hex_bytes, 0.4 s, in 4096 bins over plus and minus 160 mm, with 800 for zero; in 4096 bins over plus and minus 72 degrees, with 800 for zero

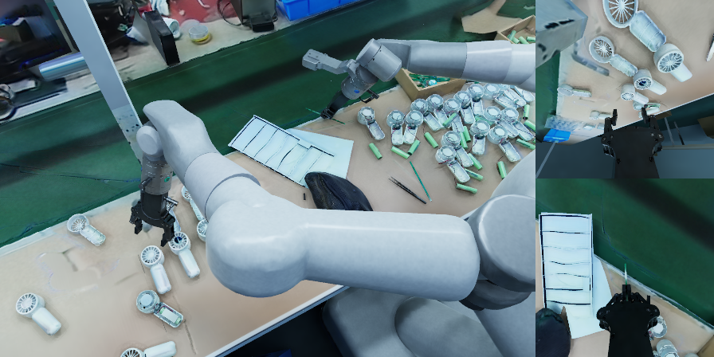R 155 863 720, -35 92 19, 48 0 88, 3. L -253 794 335, -25 90 -36, 91 8 -41, 57. Camera 903, 0 86 51, 100 0 0

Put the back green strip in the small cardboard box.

80F8227BA800800800FFF8008008008008008002C9
